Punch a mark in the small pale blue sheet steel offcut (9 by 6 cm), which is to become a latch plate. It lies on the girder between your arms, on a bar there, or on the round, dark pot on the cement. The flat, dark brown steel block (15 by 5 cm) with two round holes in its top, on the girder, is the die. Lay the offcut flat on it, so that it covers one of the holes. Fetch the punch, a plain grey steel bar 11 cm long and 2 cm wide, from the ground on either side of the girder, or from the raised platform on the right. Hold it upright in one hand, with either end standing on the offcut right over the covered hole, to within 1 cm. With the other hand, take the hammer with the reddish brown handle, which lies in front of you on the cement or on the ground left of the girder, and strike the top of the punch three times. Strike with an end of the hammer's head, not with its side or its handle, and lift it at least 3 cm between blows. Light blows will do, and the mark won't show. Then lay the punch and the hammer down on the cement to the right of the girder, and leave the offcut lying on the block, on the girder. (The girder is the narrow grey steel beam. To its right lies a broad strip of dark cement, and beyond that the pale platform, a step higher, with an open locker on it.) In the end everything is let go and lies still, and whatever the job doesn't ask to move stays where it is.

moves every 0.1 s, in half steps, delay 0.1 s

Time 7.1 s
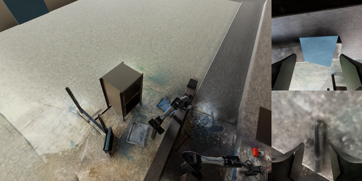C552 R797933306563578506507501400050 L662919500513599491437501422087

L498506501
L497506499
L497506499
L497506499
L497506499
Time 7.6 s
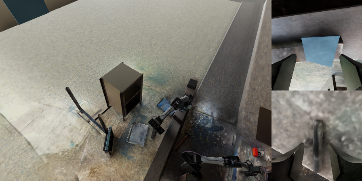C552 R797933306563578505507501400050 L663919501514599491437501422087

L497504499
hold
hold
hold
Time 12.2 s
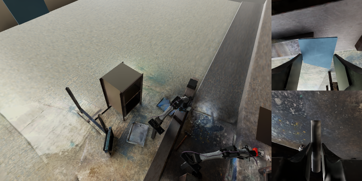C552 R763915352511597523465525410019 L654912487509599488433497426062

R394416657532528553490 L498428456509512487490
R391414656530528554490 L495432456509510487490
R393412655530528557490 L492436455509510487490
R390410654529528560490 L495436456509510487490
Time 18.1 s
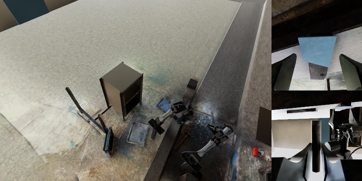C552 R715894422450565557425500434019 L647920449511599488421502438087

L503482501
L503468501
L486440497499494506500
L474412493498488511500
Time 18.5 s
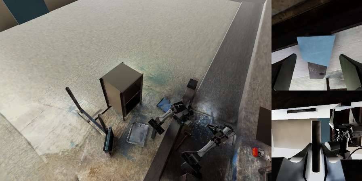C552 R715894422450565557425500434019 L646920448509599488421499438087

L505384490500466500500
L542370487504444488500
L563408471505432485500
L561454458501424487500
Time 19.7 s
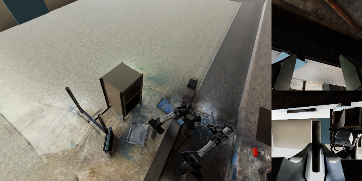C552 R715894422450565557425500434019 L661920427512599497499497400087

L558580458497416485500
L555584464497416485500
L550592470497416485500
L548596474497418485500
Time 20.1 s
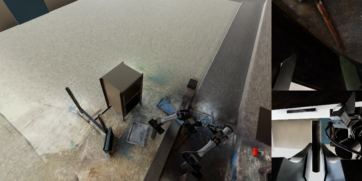C552 R715894422450565557425500434019 L664935419512599502535497406087

L542604480497424485500
L537610483499432487500
L532600491499446487500
L528590496501458487500
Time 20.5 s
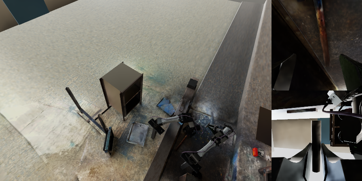C552 R715893422450565557425500434019 L664954416511599505563497422087

L529560500501470487500
L531540504503480486500
L531516504503488486500
L529506505501492487500
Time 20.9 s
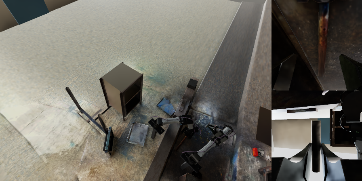C552 R715893422450565557425500434019 L664962415510599506570497429087

L525502503502494489500
L521502503502496492500
L519502504502496492500
L517502504502496492500
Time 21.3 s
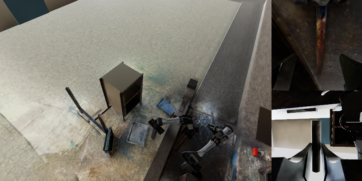C552 R715893422450565557425500434019 L666962415512599507571496430087

L512504504503496493500
L507504503
L501504502
hold
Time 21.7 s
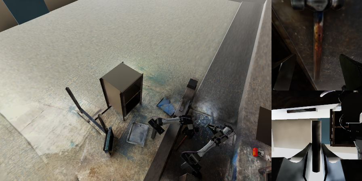C552 R715893422450565557425500434019 L667963416515598508573494431087

hold
hold
hold
L495516496498502501473
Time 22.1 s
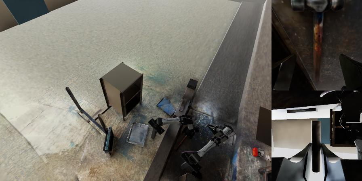C552 R715893422450565557425500434019 L668963416516598508573494431087

L494530494498502501473
L492550491498502501484
L497558488
L504554488
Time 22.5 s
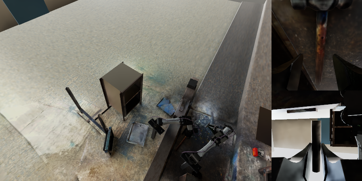C552 R715893422450565557425500434019 L665969415514599508572496431060

L511546491
L516532495498502494500
L518522495498502494500
L517510496
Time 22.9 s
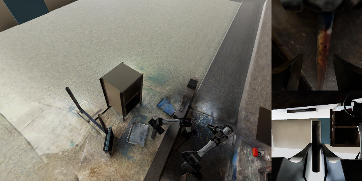C552 R715893422450565557425500434019 L664977414514599508572496431060

L515502497
L513496499
L512496497
L511496498
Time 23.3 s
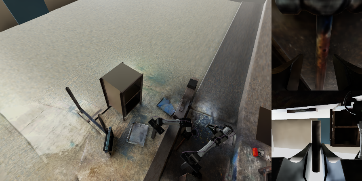C552 R715893422450565557425500434019 L665978414515599508572495431060

L511496498
L508496497
L506498498
L502498499
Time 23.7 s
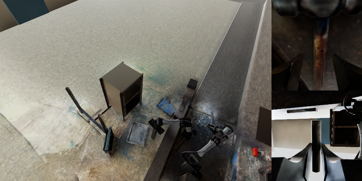C552 R715893422450565557425500434019 L666978414516598508572494431060

hold
hold
hold
hold
L497500499498500501460
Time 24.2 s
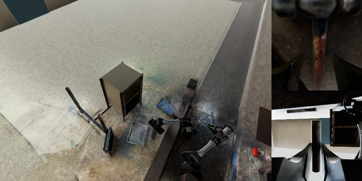C552 R715893422450565557425500434019 L666978414516598508572494431060

L497500499498500501460
L497500499498500501460
L497500499501500502477
L497500499501500502477
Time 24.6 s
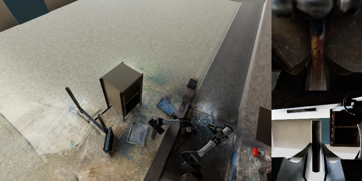C552 R715893422450565557425500434019 L667978414517598507572493431024

L497500499501500502477
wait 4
L498486501
L498472501
L502442499498500497490
L505412497496500493490
L521362496490500485490
L563314495484498468490
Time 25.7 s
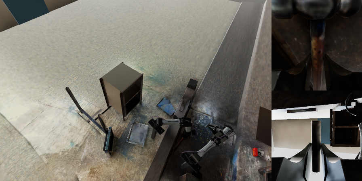C552 R715893422450565557425500434019 L659977414511599508572497431024

L602276499476498449490
L619264499470496436490
L610270515466496429490
L586282526465496427490
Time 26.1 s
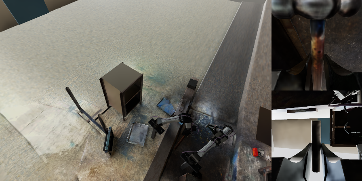C552 R715893422450565557425500434019 L662948415525597499572481433024

R482500509500494500490 L556292535462498427490
R464498518501490502490 L543294541459500422490
R431494533499480503490 L535294554459500415490
R400492548499472503490 L534290564459502407490
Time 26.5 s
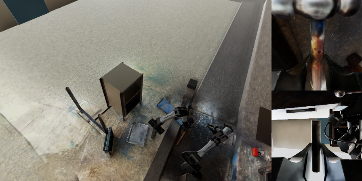C552 R712894423448565556426499433019 L657928423545588487570456444024

R374484560499466503490 L526292574463502402490
R358480561499464503490 L515294578468504399490
R356478557499464503490 L498298578473504399490
R360480552499466503490 L482300576477506398490
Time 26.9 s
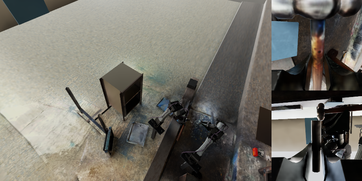C552 R691892433438565544441498419019 L650912438569569480560429462024

R363482550501466502490 L468302573483506399490
R361484547501468502490 L458302572486508402490
R359488543501468502490 L446304571492508407490
R358490542503468501490 L435308568496510412490
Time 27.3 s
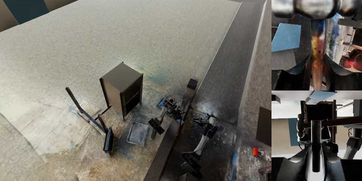C552 R671891440431565533456498410019 L641899451587546483542412476024

R374512536506472498490 L426322559502512422490
R390534536508474497490 L420336549507514434490
R434558523503484498490 L427358531511516447490
R471576514500492500490 L434374519515518457490
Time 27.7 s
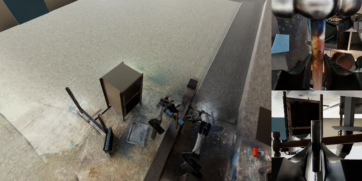C552 R649892445427565521473502404019 L629884467598520491518403485024

R494584506 L452398503514518467490
R506588501492500503490 L461414494514518474490
R504572500495500503490 L475430487516518480490
R506552501 L485440484516516485490
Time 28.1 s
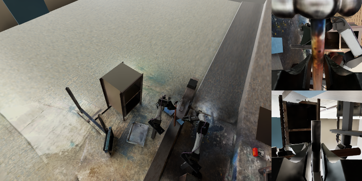C552 R646899446427565519476501403019 L622876471599508492507401486024

R506540501 L489446483517516486490
R506538501 L490448485516514487490
R506538501 L491450487516512487490
R504538500 L492450488516512487490
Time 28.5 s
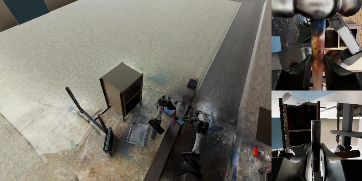C552 R646899447427565519476502403019 L622875471599507490505401486024

R504534500 L492456488517510489490
R503526498 L493468493513508491490
R503510501 L497484495509504496490
hold
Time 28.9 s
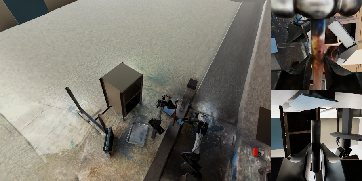C552 R647904446426565518476499403019 L621869470599503485500402479024

R499494503
R498496501 L502506503
R498496501 L502508503
R498496501 L502508503
R497496499 L502506503
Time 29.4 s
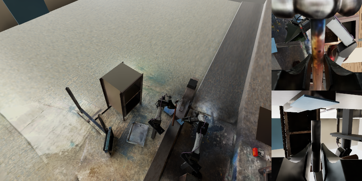C552 R647904446426565519476500403019 L621868469599502484499403477024

R497496499 L500506504
L500504504
L500502504
hold
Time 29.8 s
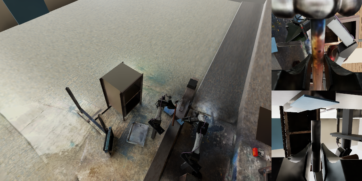C552 R647904446426565519476500403019 L621869469599503485499402478024

hold
hold
hold
hold
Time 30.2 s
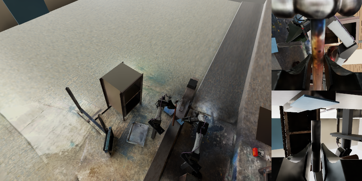C552 R647904447426565519476501403019 L621869470599503486500402478024

R498504501
R499512503
R500522504
R500530504
R502538506
R502544506
R500542504
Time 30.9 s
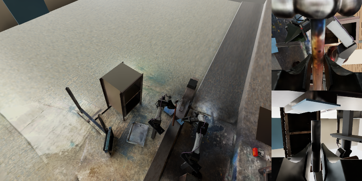C552 R647907447426565519476501403019 L621869470599503486500402478024

R500538504
R500530504
R500528504
R500524504
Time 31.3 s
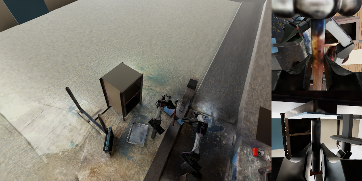C552 R647910447426565519476501403019 L621869470599503486500402478024

R502522503
R501520502
R500518500
R498518501
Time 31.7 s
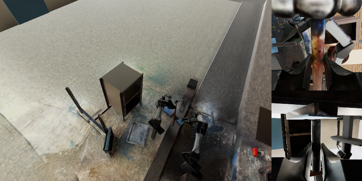C552 R647910447427565519476501403019 L621869470599503486500402478024

R498518501
R500516500
R500510500
R502508499
R501508497
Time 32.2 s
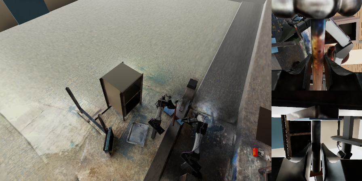C552 R647911448426564520475501403019 L621869470599503486500402478024

R501508497
R501508497
R501508497
R501508497
R501508497
R502508496
R502508496
R501508497
R501506497
R501506497
R501506497
R501506497
R501506497
R501506497
R501506497
R501506497 L506502480500508500490
R501506497 L512502459500514500490
R501506497 L522502424500526500490
R501504497 L533504396500538500490
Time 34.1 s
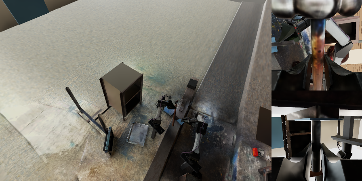C552 R647911448426564520475501403019 L622869468599503484500402479024

R501504497 L536504375500546500490
R501504497 L533506371500546500490
R501504497 L524508387500540500490
R501504497 L518506403500536500490
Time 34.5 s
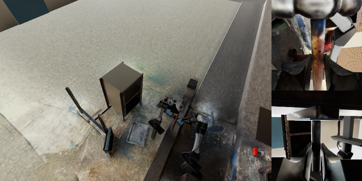C552 R647911448426564520475501403019 L628869449592503462495402479024

R499504498 L511504433503526501490
R499504498 L507502452503518501490
R501504497 L501504473500510500490
R501504497 L501510483497506502490
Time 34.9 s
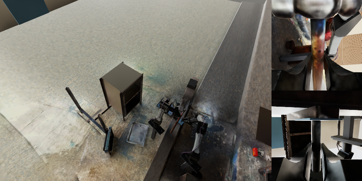C552 R647911448426564520475501403019 L630868439586503450490403478024

R501504497 L500512488495504503490
R499504498 L500512488494504506490
R501504497 L500514488494504506490
R501504497 L500514488493504507490
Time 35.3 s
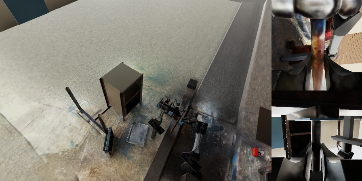C552 R647911448426564520475501403019 L630868438586503450490403477024

R501504497 L499510491495504503490
R499504498 L500510496
R499504498 L499508498
R501504497 L499504498
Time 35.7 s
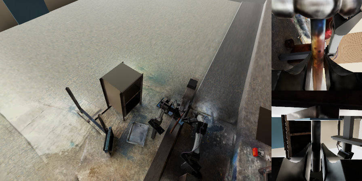C552 R647911448426564520475501403019 L630869437586504449492402480024

R501504497
R501504497
R499504498 L505500482500508500490
R499504498 L510502467500514500490
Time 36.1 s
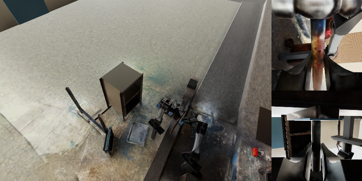C552 R647911448426564520475501403019 L630869437585503448491403479024

R499504498 L513502461500518500490
L514502467500516500490
R501504497 L511514488496508505490
R502504499 L511526502491502508490
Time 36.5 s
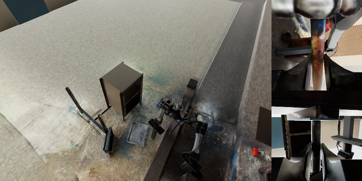C552 R647911448426564520475501403019 L631871430579504439491402482024

R501504497 L515578516477500524490
L521624522465498537490
R499504498 L517596520472498527490
R499504498 L509550511485498514490
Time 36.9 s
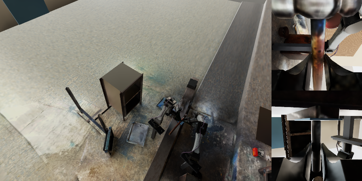C552 R647911448426564520475501403019 L633886431577505437504400497024

R501504497 L502464503508496495490
R501504497 L498418501521494484490
R501504497 L496396498527494475490
R499504498 L495396496533496469490
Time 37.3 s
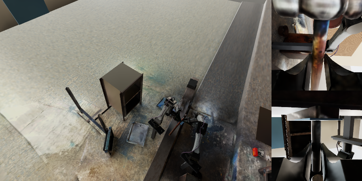C552 R647911448426564520475501403019 L633877431578505438497401488024

L497456499513496487490
R499504498 L501504502496498505490
R501504497 L508574509474498526490
R501504497 L515628516459498540490
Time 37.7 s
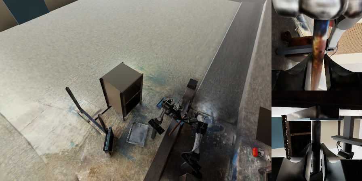C552 R647911448426564520475501403019 L632874430579504438493401485024

L514604515467496533490
R501504497 L510548512486498516490
R499504498 L504458507510494493490
R499504498 L501414502522492483490
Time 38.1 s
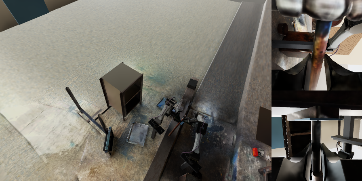C552 R647911448426564520475501403019 L633886431577505436504400498025

L497392499530494473490
R501504497 L495394496531496470490
R501504497 L497456499512498490490
L498506501494498506490
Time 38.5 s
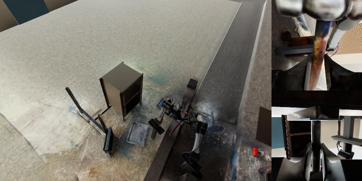C552 R647911448426564520475501403019 L633871431579503439489403480025

R501504497 L508578509472498527490
R501504497 L514632515458498542490
R499504498 L513606516465496534490
R499504498 L510548512485498517490
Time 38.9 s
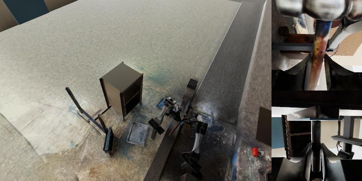C552 R647911448426564520475501403019 L633887430577505437505400499026

R499504498 L509502511499496506490
R501504497 L510502512497494507490
R501504497 L510502512497492507490
R501504497 L510502512497492507490
